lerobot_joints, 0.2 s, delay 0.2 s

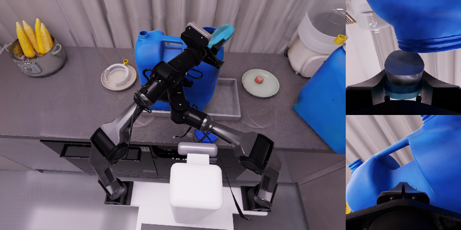R joints 62 109 -105 -83 52 -62, 396 80 318, 98 18 -8, 11 -84 -53, 0. L joints -43 102 -116 0 20 9, 393 -68 440, 74 -67 1, 66 73 16, 40. Camera -155 43 857, 52 3 -85, 4 -100 -1
{"right_j1.pos": 62.3, "right_j2.pos": 109.3, "right_j3.pos": -104.9, "right_j4.pos": -82.6, "right_j5.pos": 51.9, "right_j6.pos": -62.4, "right_grip.pos": 0, "left_j1.pos": -43.1, "left_j2.pos": 101.6, "left_j3.pos": -116.2, "left_j4.pos": 0.5, "left_j5.pos": 20.3, "left_j6.pos": 8.7, "left_grip.pos": 46}

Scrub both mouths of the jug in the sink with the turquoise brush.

{"right_j1.pos": 62.5, "right_j2.pos": 110.5, "right_j3.pos": -104.5, "right_j4.pos": -81.8, "right_j5.pos": 53.0, "right_j6.pos": -62.8, "right_grip.pos": 0, "left_j1.pos": -43.7, "left_j2.pos": 110.2, "left_j3.pos": -135.7, "left_j4.pos": 1.2, "left_j5.pos": 40.0, "left_j6.pos": 5.6, "left_grip.pos": 0}
